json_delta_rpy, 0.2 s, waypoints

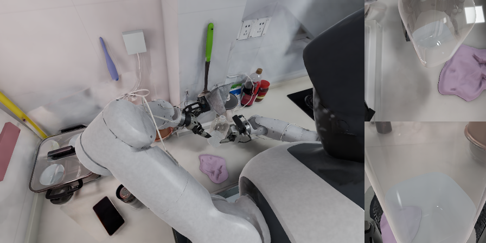R 380 -6 368, 9 100 -3, 100 -9 0, 87. L 387 74 483, -7 -81 -58, -100 9 0, 120. Camera 18 320 1071, 58 -20 -79, -34 -94 -1

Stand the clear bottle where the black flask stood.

{"right": {"grip": 0.39}, "left": {"position": {"x": -3.5, "y": -23.9, "z": -16.4}, "rotation": {"roll": 0.0, "pitch": -0.1, "yaw": 0.1}}}
